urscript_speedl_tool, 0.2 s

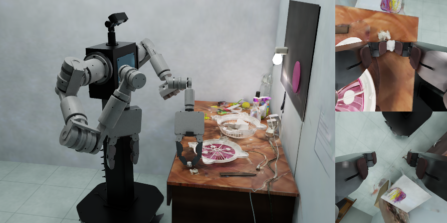R -213 768 1391, -8 100 6, 89 4 45, 101. L 109 845 1510, -2 82 -57, -100 0 3, 21. Camera 862, 0 34 94, 100 0 0

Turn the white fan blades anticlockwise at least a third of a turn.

speedl(in_tool([0.000, 0.000, 0.000, 0.00, 0.00, 0.00]), a=5) # right
rq_move(0) # right
speedl(in_tool([0.007, 0.000, -0.008, 0.00, 0.00, 0.00]), a=5) # left
rq_move(135) # left
